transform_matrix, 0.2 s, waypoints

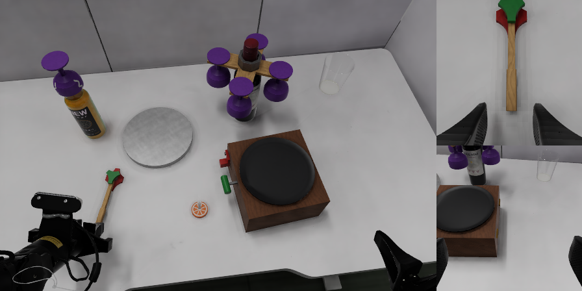R 117 -285 244, 89 14 -44, 15 -99 -1, 98. L 238 236 51, 54 -13 -83, -22 -97 1, 36. Camera 17 1 694, 51 -5 -86, -10 -99 0
right matrix: 0.437 0.154 0.886 0.117 0.057 -0.988 0.144 -0.285 0.898 -0.012 -0.441 0.244; gripper: 0.098
left matrix: 0.812 -0.223 0.539 0.238 -0.181 -0.975 -0.130 0.236 0.554 0.008 -0.832 0.051; gripper: 0.036

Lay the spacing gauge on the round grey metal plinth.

left matrix: 0.812 -0.212 0.544 0.251 -0.169 -0.977 -0.129 0.232 0.559 0.013 -0.829 0.034
